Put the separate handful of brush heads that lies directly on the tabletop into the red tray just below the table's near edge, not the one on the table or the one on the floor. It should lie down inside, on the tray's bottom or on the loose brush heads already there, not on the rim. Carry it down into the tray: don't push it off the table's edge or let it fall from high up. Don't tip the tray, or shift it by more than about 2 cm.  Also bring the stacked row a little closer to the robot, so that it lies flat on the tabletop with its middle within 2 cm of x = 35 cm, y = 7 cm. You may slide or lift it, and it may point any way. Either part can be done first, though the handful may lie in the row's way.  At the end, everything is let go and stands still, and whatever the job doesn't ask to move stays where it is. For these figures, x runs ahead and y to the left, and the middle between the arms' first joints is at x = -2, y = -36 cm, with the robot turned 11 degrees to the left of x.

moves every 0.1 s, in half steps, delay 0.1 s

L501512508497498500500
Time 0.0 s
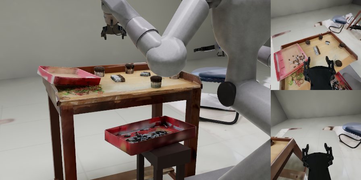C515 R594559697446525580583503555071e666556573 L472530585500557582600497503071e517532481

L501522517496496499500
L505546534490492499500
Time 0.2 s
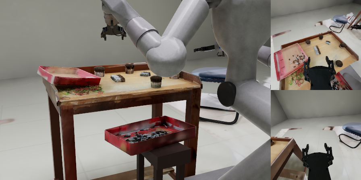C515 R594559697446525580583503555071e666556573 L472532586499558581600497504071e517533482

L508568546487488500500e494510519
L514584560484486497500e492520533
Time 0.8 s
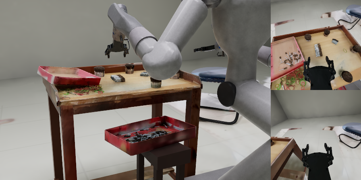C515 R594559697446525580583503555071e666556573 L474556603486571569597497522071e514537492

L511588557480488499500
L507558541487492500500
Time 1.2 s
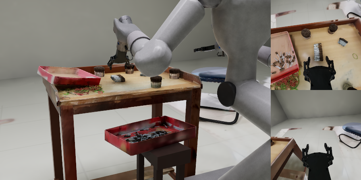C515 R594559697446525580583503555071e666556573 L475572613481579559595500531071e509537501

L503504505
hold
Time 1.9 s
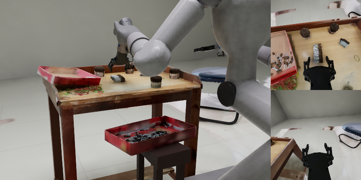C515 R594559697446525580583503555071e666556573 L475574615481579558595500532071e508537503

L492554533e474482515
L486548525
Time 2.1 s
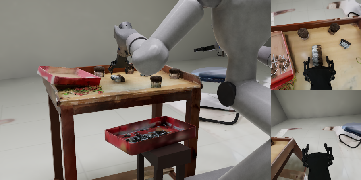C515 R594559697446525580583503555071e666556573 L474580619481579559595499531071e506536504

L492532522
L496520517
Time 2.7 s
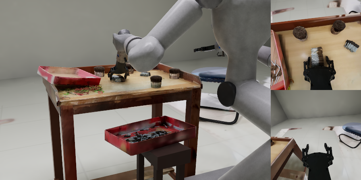C515 R594559697446525580583503555071e666556573 L473586623482579559595499531071e504535508

hold
hold
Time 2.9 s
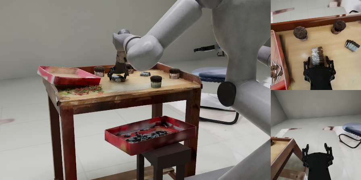C515 R594559697446525580583503555071e666556573 L473586623481579558595500531071e504534508

L497500500502500501460
L499500502502500501460
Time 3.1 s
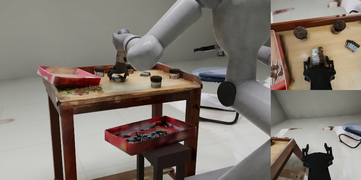C515 R594559697446525580583503555071e666556573 L473586623481579559595500531065e504534508

L501502498499500502460
L501502498500500500460
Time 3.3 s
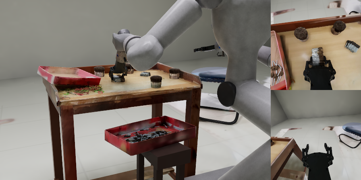C515 R594559697446525580583503555071e666556573 L473586623481578559595500531051e503534507

L501502498500500500460
L501502498500500500460
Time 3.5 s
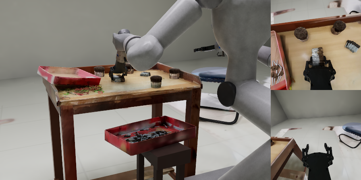C515 R594559697446525580583503555071e666556573 L473586623481578559595500531051e504534507

L501488496
L502476494
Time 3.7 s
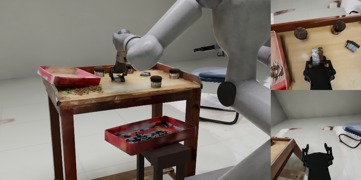C515 R594559697446525580583503555071e666556573 L473585622481579558595500531051e504534507

L508472478
L517474462e494476455
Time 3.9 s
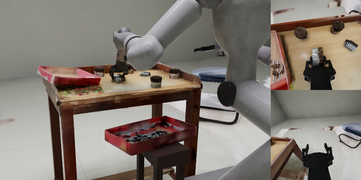C515 R594559697446525580583503555071e666556573 L474583621481579559595500531051e503534506

L526490446e494468439
L525498440
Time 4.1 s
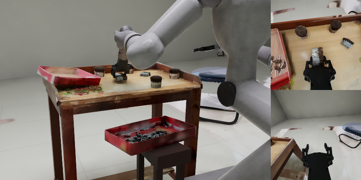C515 R594559697446525580583503555071e666556573 L476581617481579559595500531051e503532501

L520514456
L511522475
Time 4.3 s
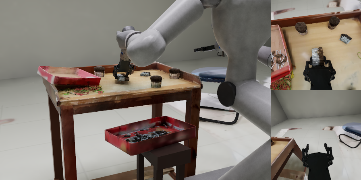C515 R594559697446525580583503555071e666556573 L479582611481579559595500531051e504529495

L504518490
L501514498e493488496
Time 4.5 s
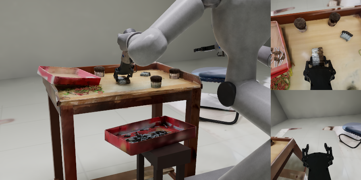C515 R594559697446525580583503555071e666556573 L480585609481579559595500531051e504528493

L499506502e490488499
hold
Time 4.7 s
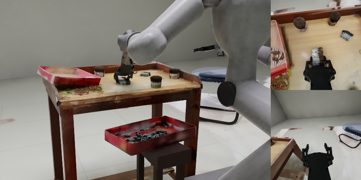C515 R594559697446525580583503555071e666556573 L480586609481578559595500531051e504528492

hold
hold
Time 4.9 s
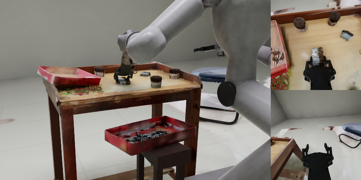C515 R594559697446525580583503555071e666556573 L480586609481578559595500531051e504527492

L498502499498500499521
L498502499498500499521
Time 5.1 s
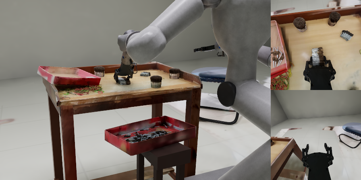C515 R594559697446525580583503555071e666556573 L480586609481578559595500531052e504527492

L500500500500500500518
L500496503502500501505
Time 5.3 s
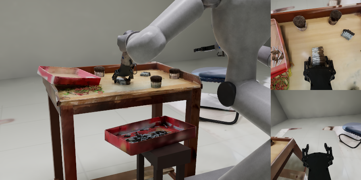C515 R594559697446525580583503555071e666556573 L480586608481579558595500531068e504527492

L502496501
hold
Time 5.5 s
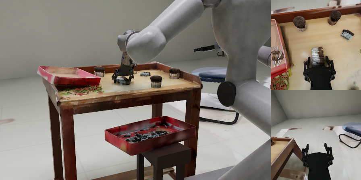C515 R594559697446525580583503555071e666556573 L480586609481579559595500531070e504527492

hold
L500486500
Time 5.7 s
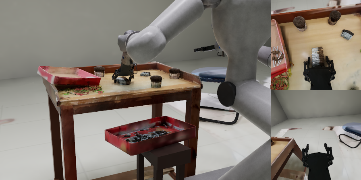C515 R594559697446525580583503555071e666556573 L480586609481579559595500531070e504527492

L500474497
L503454497
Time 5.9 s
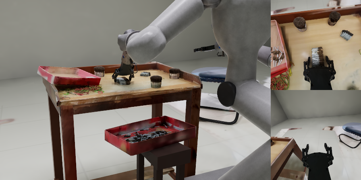C515 R594559697446525580583503555071e666556573 L480584609481579559595500531070e504527492

L505440497
L515450513502510501500e475468505
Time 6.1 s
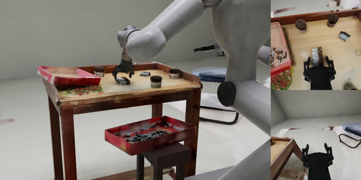C515 R594559697446525580583503555071e666556573 L481578608481579558595500531070e502525492

L522468527502518501500e463458515
L532486546499532502500
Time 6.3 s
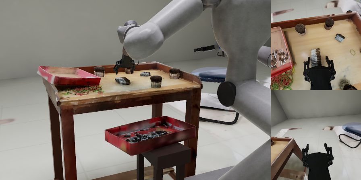C515 R594559697446525580583503555071e666556573 L483574611485579560597500525070e499522493

L541496562499542502500
L542498568499544502500
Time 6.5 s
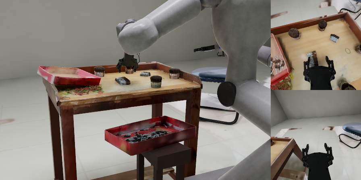C515 R594559697446525580583503555071e666556573 L488574617495579561600500509070e496520498

L545498571500544500500
L546496572500544500500
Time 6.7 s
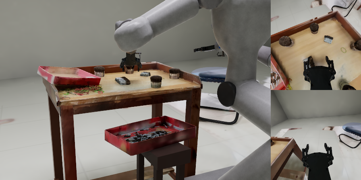C515 R594559697446525580583503555071e666556573 L492575622502579561600500496070e494519503

L549494574502546501500
L542494568502540501500
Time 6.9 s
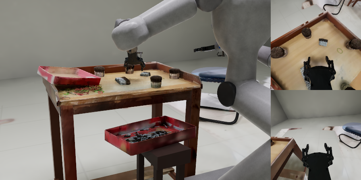C515 R594559697446525580583503555071e666556573 L498575631515579559597500475070e492519513

L535496560500534500500
L526496544500524500500
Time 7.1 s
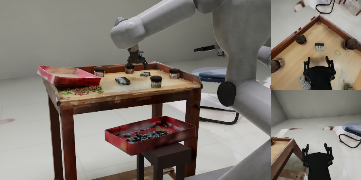C515 R594559697446525580583503555071e666556573 L502575637523579556593500462070e491518520

L518496529501516498500
L508500512500508500500
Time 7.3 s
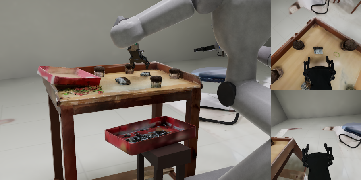C515 R594559697446525580583503555071e666556573 L504574639526579555591500458070e491518524

L502500504
hold
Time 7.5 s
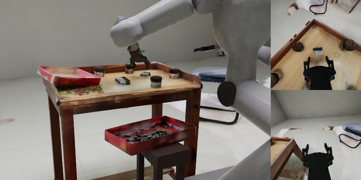C515 R594559697446525580583503555071e666556573 L504574640527579555590500456070e491518525

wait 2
L508512509500498500500
L514522517501496498500
